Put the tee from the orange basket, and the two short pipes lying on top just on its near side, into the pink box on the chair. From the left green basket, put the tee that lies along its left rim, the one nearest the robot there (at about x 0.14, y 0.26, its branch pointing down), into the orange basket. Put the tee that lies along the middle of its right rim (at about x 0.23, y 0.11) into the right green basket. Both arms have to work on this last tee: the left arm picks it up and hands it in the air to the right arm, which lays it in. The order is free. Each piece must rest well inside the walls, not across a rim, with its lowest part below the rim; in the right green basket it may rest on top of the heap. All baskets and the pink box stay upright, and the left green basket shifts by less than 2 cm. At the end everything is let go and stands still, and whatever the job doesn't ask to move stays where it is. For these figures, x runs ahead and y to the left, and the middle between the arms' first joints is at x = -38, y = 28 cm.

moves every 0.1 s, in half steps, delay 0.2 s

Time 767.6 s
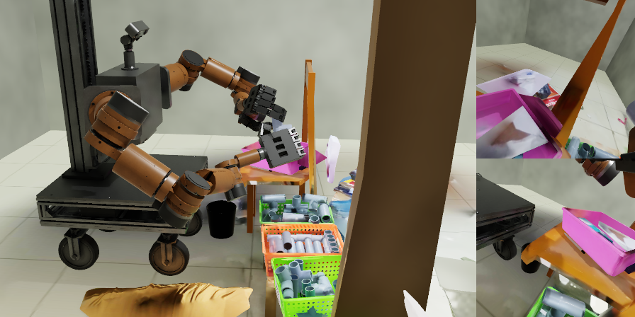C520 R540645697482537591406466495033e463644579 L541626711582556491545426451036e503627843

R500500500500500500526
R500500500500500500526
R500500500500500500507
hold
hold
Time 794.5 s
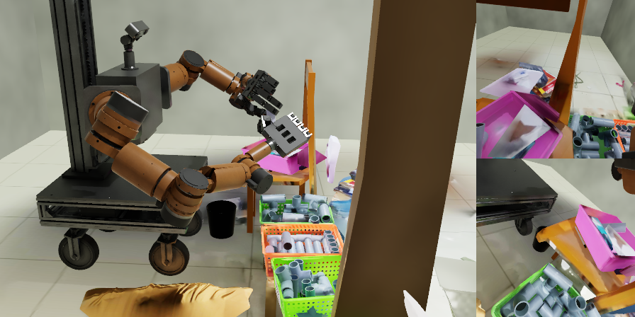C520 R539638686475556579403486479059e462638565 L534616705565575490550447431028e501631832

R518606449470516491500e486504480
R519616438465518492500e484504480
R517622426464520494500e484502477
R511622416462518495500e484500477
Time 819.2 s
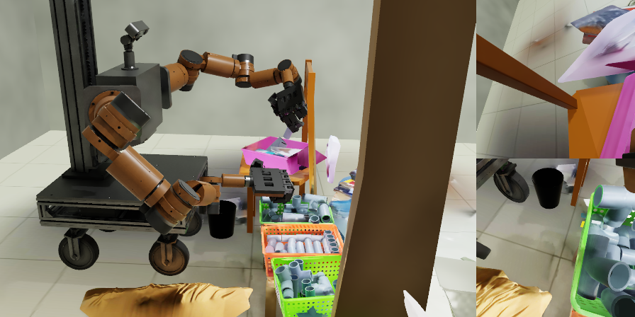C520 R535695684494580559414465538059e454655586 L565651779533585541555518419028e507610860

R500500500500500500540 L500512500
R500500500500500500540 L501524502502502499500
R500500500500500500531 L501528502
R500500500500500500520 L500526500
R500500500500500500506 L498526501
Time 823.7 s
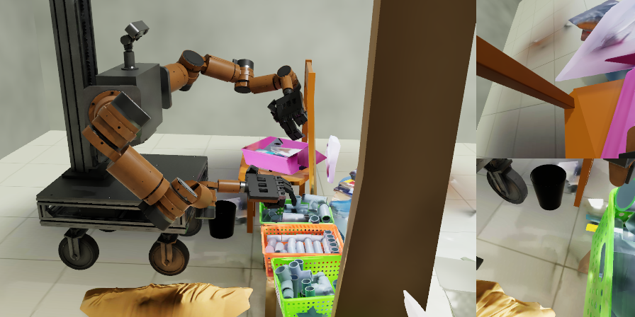C520 R531706694493580559415464539119e451658598 L565659779534584542555518418057e506617859

L501496502
L501496502
L500496500e501508494
Le501510494
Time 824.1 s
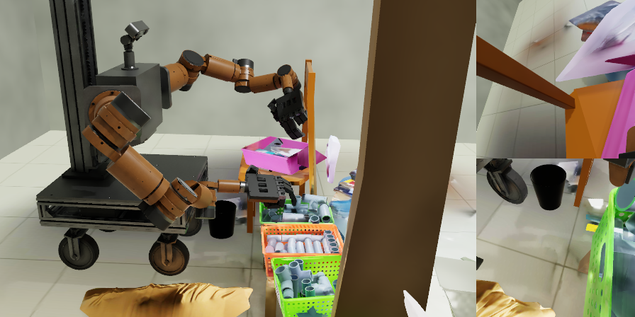C520 R531706694493580559415464539119e451658598 L565658779534584542555518418057e506617858

hold
hold
hold
R500502503500500497500
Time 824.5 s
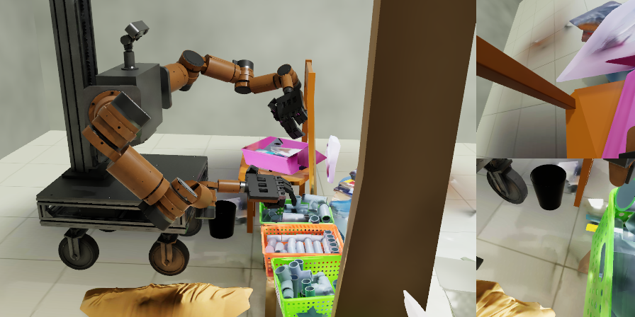C520 R531706694493580559415464539119e451658599 L565657779534584542555518418057e506617858

R498506507
R495512509
R495514512
R494514515
R494514515
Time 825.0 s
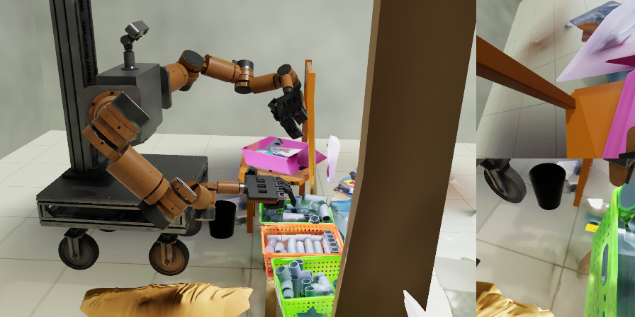C520 R530709696494580559415465539119e450659601 L565657779534584542555518418057e506617858

R496512511
R496510508
R497504505
hold
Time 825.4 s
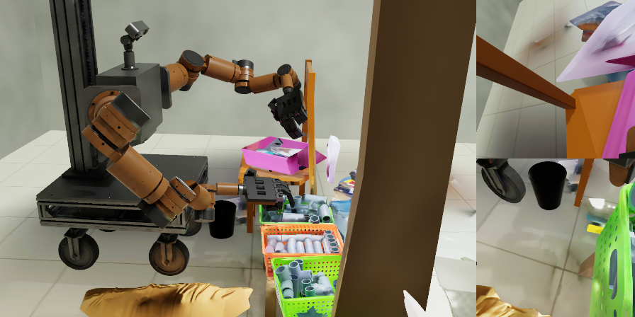C520 R529711699494580559414465539119e449659604 L565657779534584542555519418057e506617858

R500500500502500499473
R500500500502500499473
hold
hold
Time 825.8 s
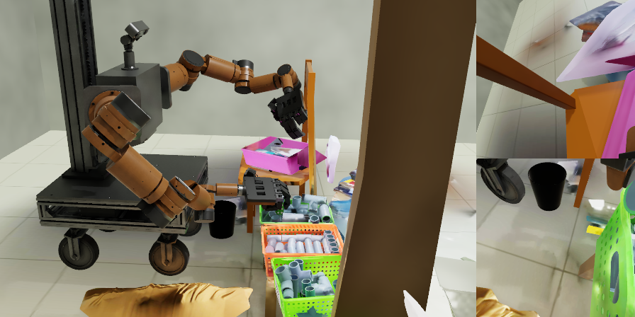C520 R529711699495580560414466538091e449659604 L565657779534584542555519418057e506617858

hold
hold
hold
R504492492
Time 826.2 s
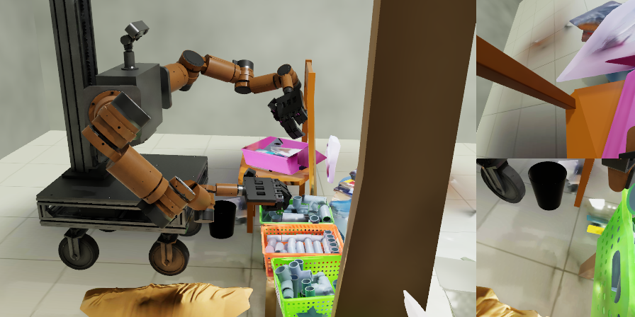C520 R529711699495580560414466538094e449659604 L565657779534584542555519418057e506617858

R507484484
R507486486
R504484486
R506480482
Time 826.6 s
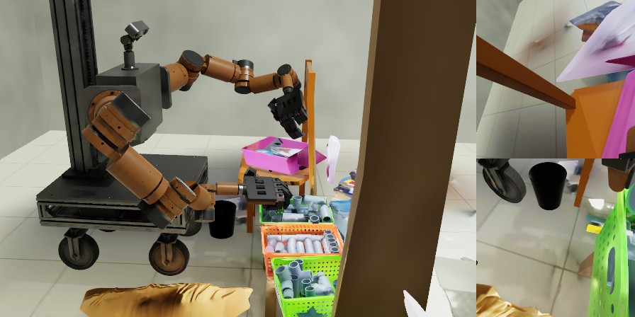C520 R530709697495580560414466538093e450659601 L565657779534584542555519418057e506617858

R508482481
R508482481
R508480481
R506484485
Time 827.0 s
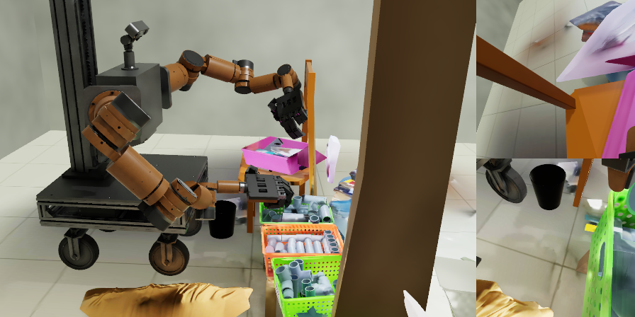C520 R531705693495580560414466538093e451658596 L565657779534584542555519418057e506617858

R506484485
R506480482
R508480481
R508480481
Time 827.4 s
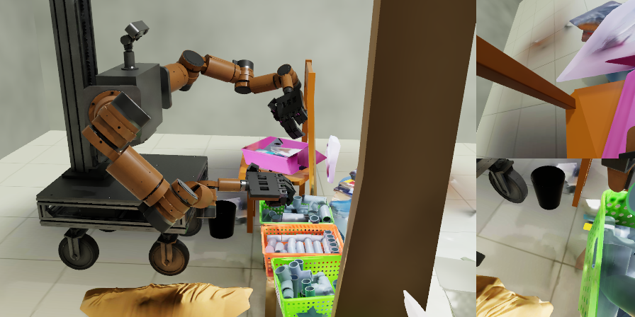C520 R532701689495580560414466538093e452657592 L565657779534584542555519418057e506617858

R507488489
R503498497
hold
hold
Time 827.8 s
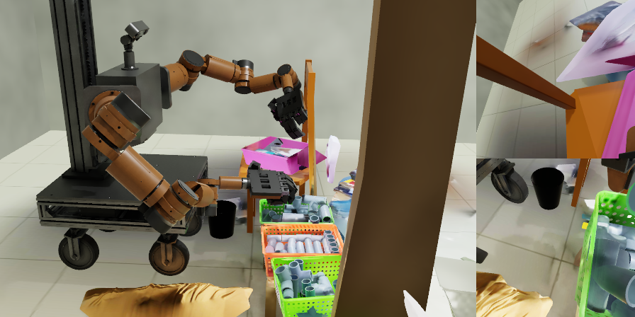C520 R533699687495580560414466538093e453657589 L565657779534584542555519418057e506617858

hold
R504496492493500495500e503498497
R514486473476500483500e507494496
R527472454459502469500e510490497
R533460442453506461500e513488497
R529452440454508460500e513488497
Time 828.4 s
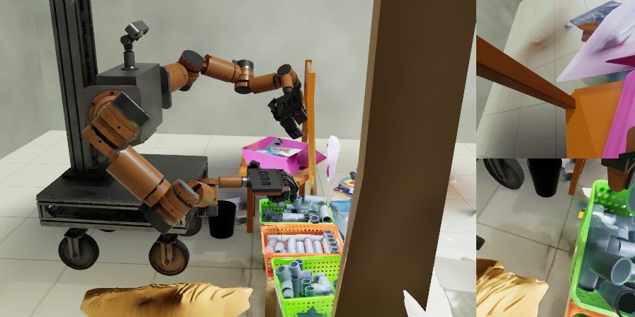C520 R536696681507590544411486544093e454655589 L565657779534584542555519418057e506617858

R521454449462508466500e510490497
R512468470476506481500e506494498
R504488489492502494500e503498500
hold
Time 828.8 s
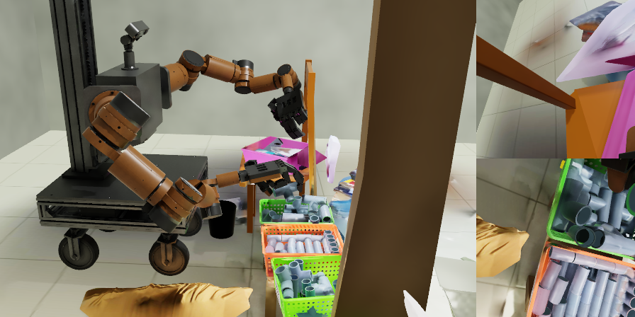C520 R541687670531594515415520548093e456654588 L565657779534584542555519418057e506617858

hold
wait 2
R504504492496502501500e502498499
R513518466484506506500e505494493
R525534436470510511500e509490482
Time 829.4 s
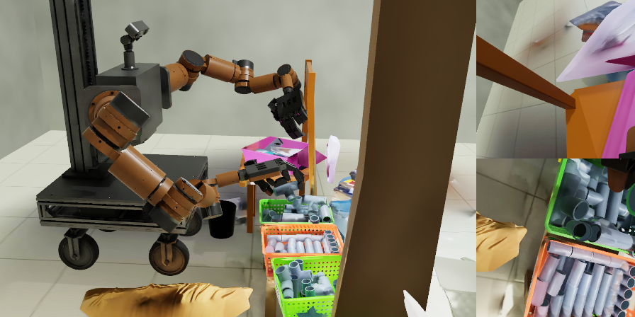C520 R542687669531594513415521548093e457653587 L565657779534584542555519418057e506617858

R530540411460514515500e511484478
R529540393456514518500e514482476
R525538389454514520500e514480473
R521530393456512518500e512480477
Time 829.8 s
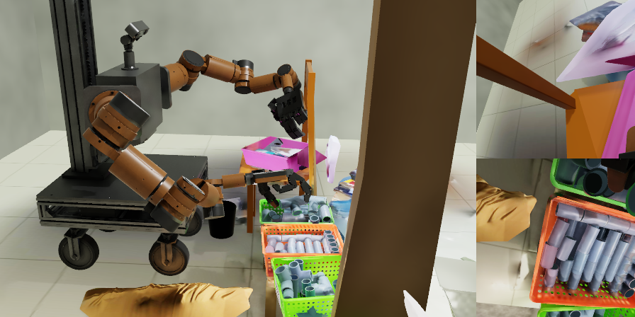C520 R547696650520596481417526549093e459650583 L565657779534584542555519418057e506617858

R513522409463508518500e509482477
R509514428473504514500e508486481
R504506458484502508500e503492487
R501500486494502502500e502498499
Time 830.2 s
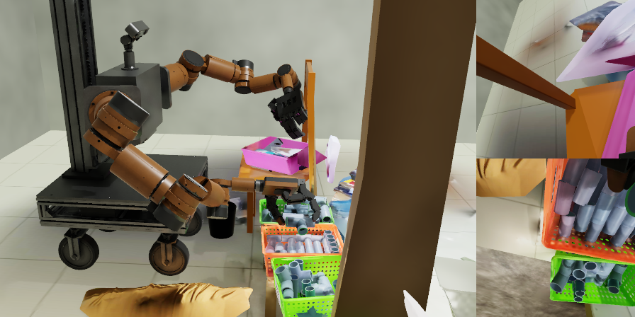C520 R550701629505588453416529546093e461647579 L565657779534584542555519418057e506617858

hold
hold
hold
hold
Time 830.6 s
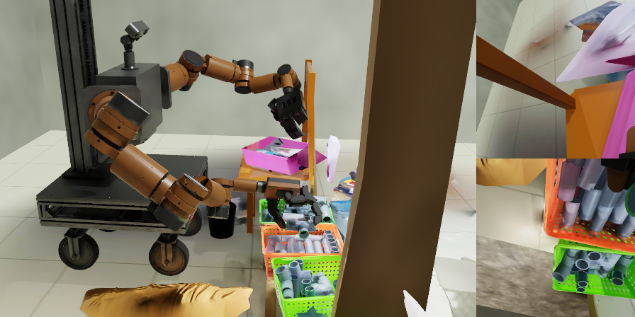C520 R551701627504587450416530546093e461646578 L565657779534584542555519418057e506617858

R501512502
R501524502
R500528503
R500518503
R501516502501498502500
R501524502
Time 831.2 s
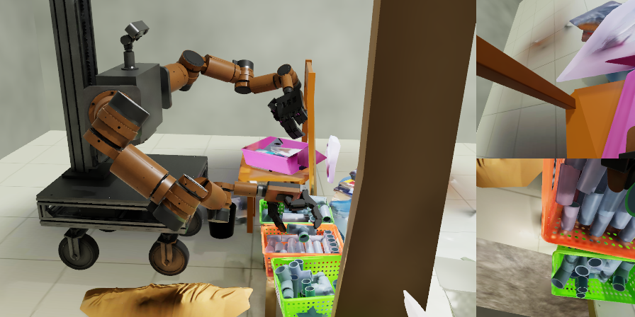C520 R551706628504587450416530546093e461647580 L565657779534584542555519418057e506617858

R500526500
R500528503
R498518501
R498518501
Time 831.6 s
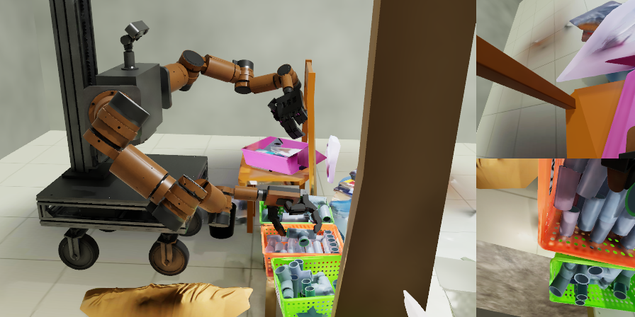C520 R551711628504587451416529545093e460649581 L565657779534584542555519418057e506617858

R500526500
R500518500
R500506500
hold
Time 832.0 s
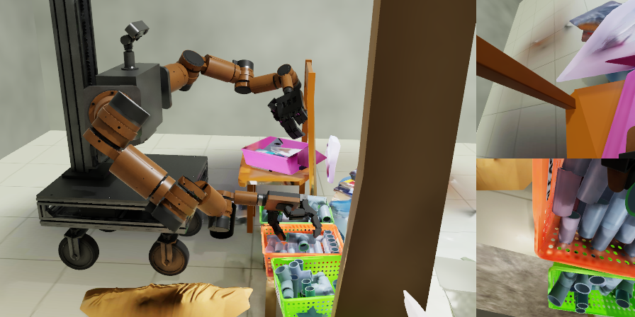C520 R551715628504587451416529545093e459650583 L565657779534584542555519418057e506617858

R500500500502500499529
R500500500502500499529
R499502498500500500508
hold
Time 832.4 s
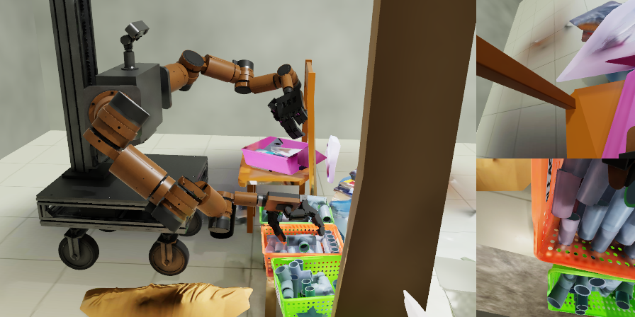C520 R551715629504587452416529545122e459650583 L565657779534584542555519418057e506617858

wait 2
R500488500500500500495
R500476500500500500495
R501472502
R501472502500500500472
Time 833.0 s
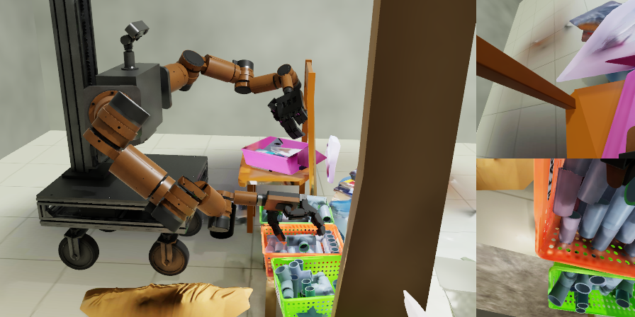C520 R551713628504587451416529545116e459649582 L565657779534584542555519418057e506617858

R500472500500500500472
R500474500
R501474502
R501478502
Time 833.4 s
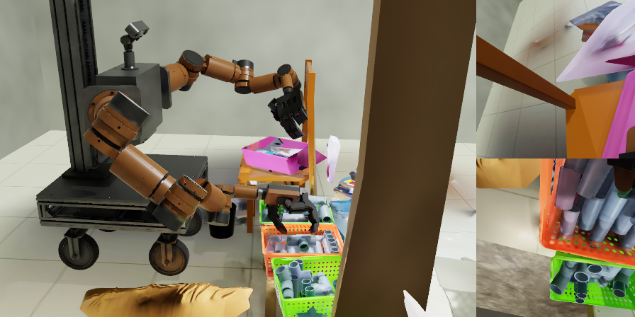C520 R551707628504587451416529545089e460648580 L565657779534584542555519418057e506617858

R500478500501500502468
R500474500501500502468
R502474499
R502486499
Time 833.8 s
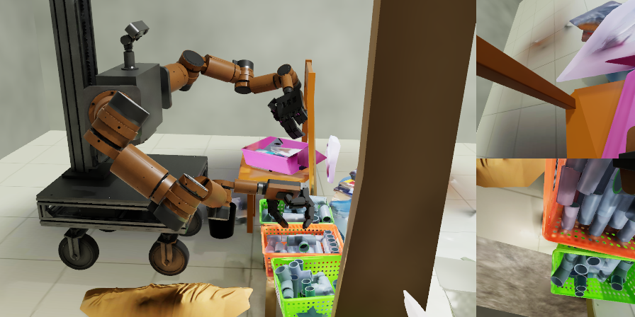C520 R551702629503587451415528545057e461646578 L565657779534584542555519418057e506617858

hold
hold
hold
R500500500503502500500e500500503
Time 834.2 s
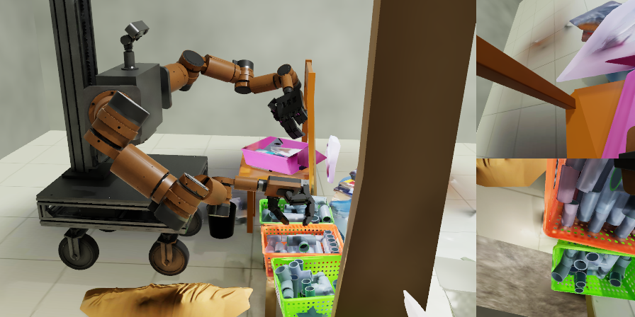C520 R551700628503587452415528545057e462645577 L565657779534584542555519418057e506617858

R501502502511506501500e501500502
R501504502522512505500e504496502
R503506500532520510500e507494502
R504506505540524511500e508492504
R505504512549528512500e508490501
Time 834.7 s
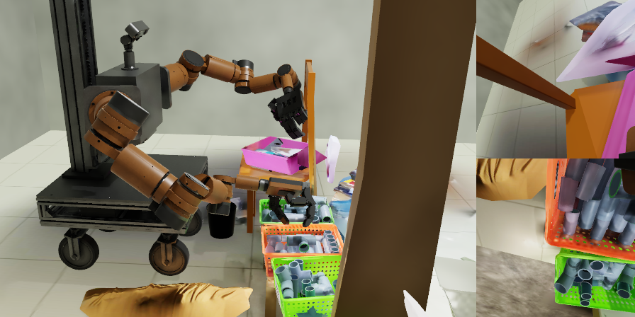C520 R551701628495594467419516557057e462644578 L565657779534584542555519418057e506617858

R504500515554534512500e510488502
R504496520560538513500e510488502
R506490526564540515500e510486500
R506484529565542516500e511486501
